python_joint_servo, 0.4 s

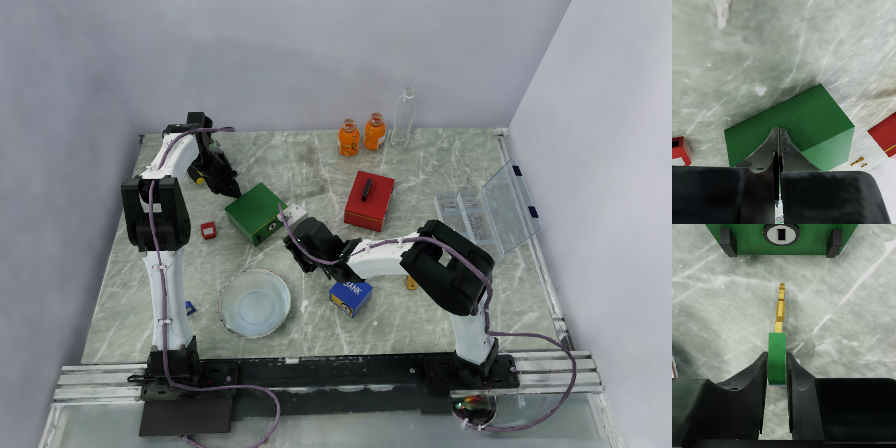R joints 54 113 59 13 8 7, 296 72 34, 56 52 -64, 68 -73 0, 14. L joints -1 138 118 -62 17 -29, 474 239 51, 16 -30 -94, 44 -83 34, 0. Camera -175 -1 952, 52 -2 -85, -3 -100 0
right.servo_j([0.944, 1.967, 1.031, 0.229, 0.140, 0.129])
right.gripper.move(0.014)
left.servo_j([-0.018, 2.406, 2.063, -1.077, 0.298, -0.506])
left.gripper.move(0.000)

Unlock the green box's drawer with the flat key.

right.servo_j([0.930, 2.002, 1.123, 0.211, 0.125, 0.109])
right.gripper.move(0.000)
